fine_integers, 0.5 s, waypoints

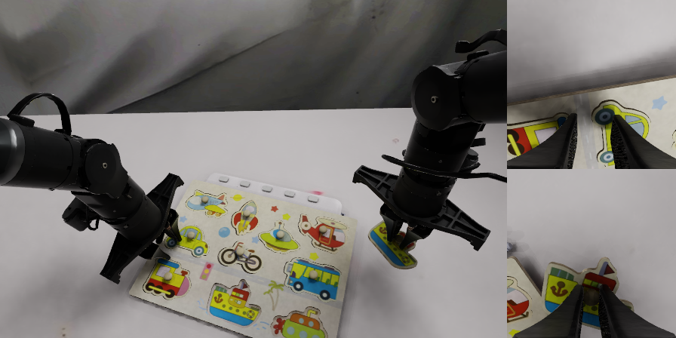R 302 -228 79, 4 -2 -100, -68 -73 -2, 12. L 324 113 33, 21 -22 -95, 85 -45 29, 25. Camera 6 -37 477, 74 3 -67, 1 -100 -3
30240,-22844,7895,-29193,11575,-702,1161,32385,11290,3303,24444,14512,1015,2542

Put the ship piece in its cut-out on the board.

26150,-1996,6683,-31649,2017,-2066,0,32376,11286,3316,24459,14506,1013,2570
